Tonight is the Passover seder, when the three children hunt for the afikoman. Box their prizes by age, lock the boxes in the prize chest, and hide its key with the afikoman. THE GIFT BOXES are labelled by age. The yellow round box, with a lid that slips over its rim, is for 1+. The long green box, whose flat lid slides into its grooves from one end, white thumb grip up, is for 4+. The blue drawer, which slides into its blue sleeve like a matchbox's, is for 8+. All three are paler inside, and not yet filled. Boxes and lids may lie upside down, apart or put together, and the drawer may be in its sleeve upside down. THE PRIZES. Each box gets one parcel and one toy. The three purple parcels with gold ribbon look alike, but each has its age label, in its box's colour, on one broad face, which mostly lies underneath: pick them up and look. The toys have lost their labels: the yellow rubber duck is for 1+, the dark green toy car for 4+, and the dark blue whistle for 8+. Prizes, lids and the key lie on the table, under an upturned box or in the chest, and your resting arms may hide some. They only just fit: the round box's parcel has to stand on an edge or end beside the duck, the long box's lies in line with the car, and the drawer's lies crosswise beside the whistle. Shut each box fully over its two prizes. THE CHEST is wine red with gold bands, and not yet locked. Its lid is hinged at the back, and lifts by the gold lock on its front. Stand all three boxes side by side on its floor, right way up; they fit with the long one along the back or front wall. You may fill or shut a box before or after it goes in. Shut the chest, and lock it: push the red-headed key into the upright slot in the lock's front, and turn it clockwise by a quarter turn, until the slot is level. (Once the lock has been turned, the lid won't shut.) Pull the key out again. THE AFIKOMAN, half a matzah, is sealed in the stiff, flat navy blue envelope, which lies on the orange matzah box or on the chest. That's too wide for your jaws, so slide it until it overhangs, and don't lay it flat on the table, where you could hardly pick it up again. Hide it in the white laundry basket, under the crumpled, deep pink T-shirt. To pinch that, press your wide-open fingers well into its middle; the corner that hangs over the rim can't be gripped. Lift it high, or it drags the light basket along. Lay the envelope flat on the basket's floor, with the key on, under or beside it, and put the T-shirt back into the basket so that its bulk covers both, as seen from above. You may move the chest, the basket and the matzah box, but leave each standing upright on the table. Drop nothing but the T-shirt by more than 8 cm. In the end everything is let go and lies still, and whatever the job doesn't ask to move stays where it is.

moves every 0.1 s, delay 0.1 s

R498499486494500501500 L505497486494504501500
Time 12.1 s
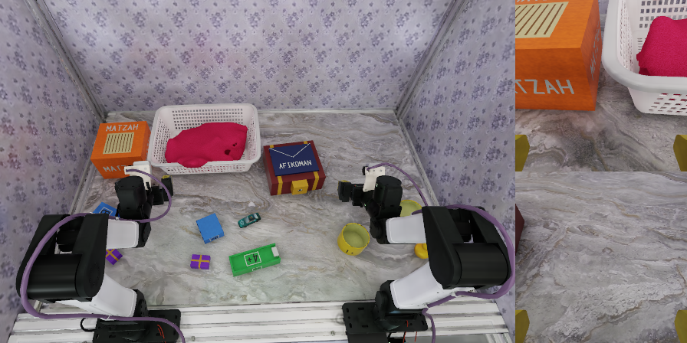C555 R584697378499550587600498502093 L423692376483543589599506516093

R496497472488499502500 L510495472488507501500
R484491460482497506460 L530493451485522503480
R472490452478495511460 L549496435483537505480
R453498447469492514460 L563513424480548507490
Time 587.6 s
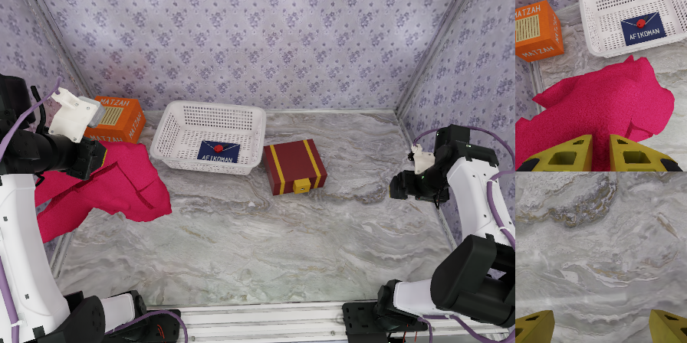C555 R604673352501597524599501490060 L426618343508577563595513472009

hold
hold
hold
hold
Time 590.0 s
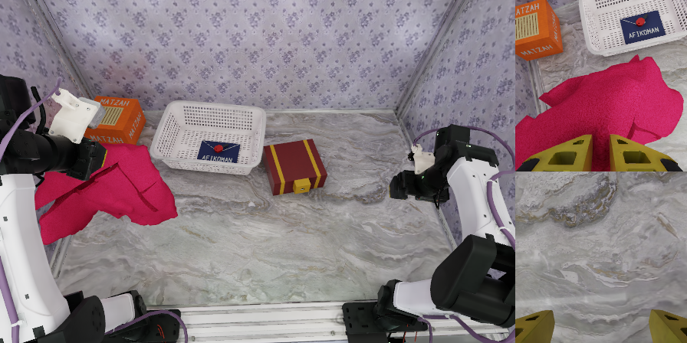C555 R604673352501597524599501490060 L426619343508578562595512472009

hold
hold
hold
hold
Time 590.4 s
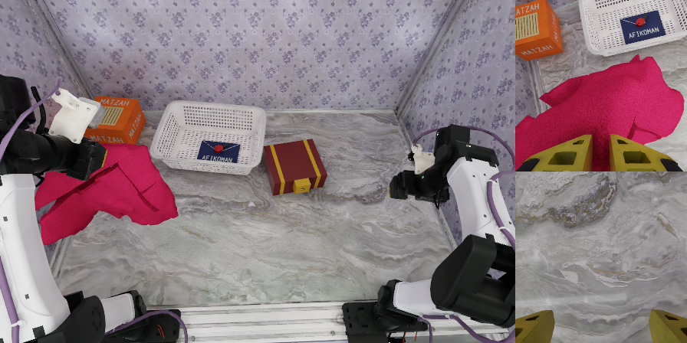C555 R604673352501597524599501490060 L426619343508578562595512472009

hold
hold
hold
hold
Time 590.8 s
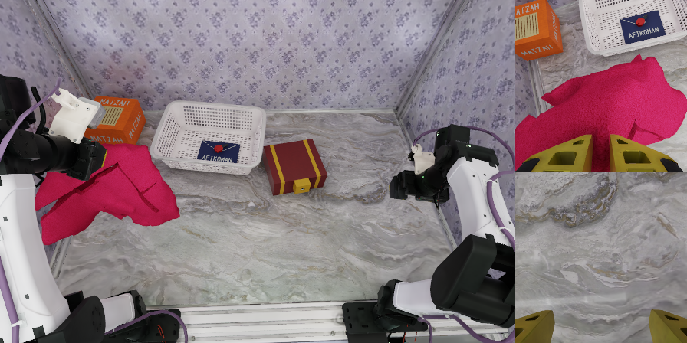C555 R604673352501597524599501490060 L426619343508578562595512472009

hold
hold
hold
hold
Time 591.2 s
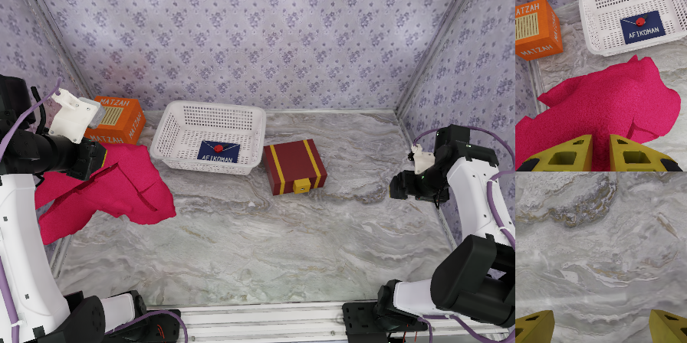C555 R604673352501597524599501490060 L426619343508578562595512472009

hold
hold
hold
hold
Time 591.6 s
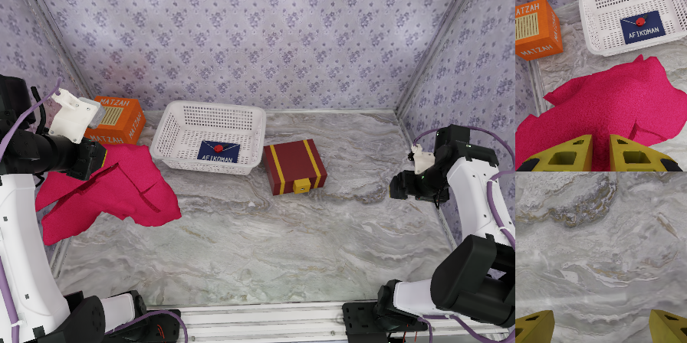C555 R604673352501597524599501490060 L426619343508578562595512472009

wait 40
L505496517505495497493
L511491535509490493493
L524490555513487489493
L534493570514486485493
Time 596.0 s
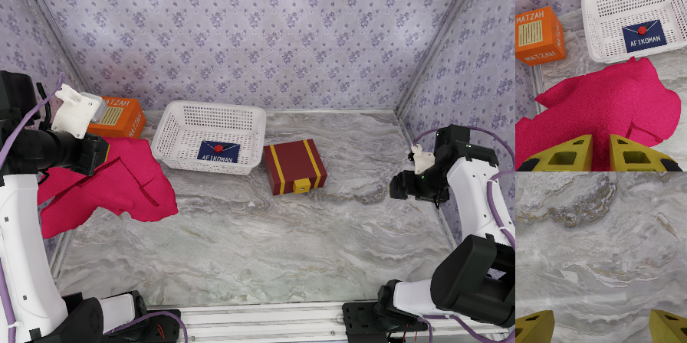C555 R604673352501597524599501490060 L428616347508574566596512475009

L538498579512486482493
L538500585512485481493
L538500585512485481493
L539499582512485482493
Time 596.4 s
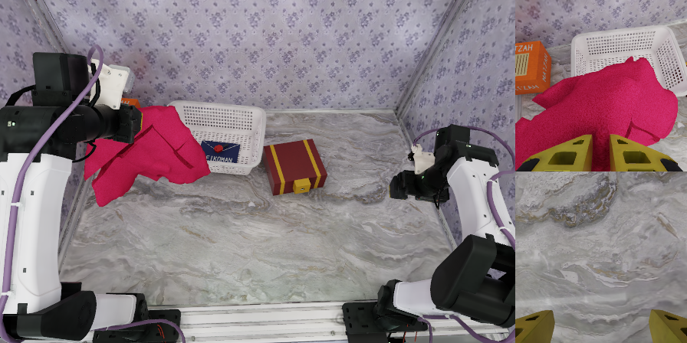C555 R604673352501597524599501490060 L441615366513565575598501482009

L540496581513486482493
L541495580513486483493
L539490576514486483493
L538486571515487484493
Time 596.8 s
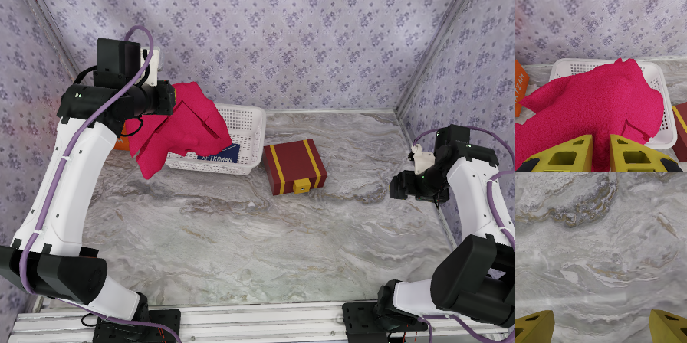C555 R604673352501597524599501490060 L454619389514559579599489491009

L535485566515488485493
L534486563515488485493
L534490561513489486493
L535493560512489486493
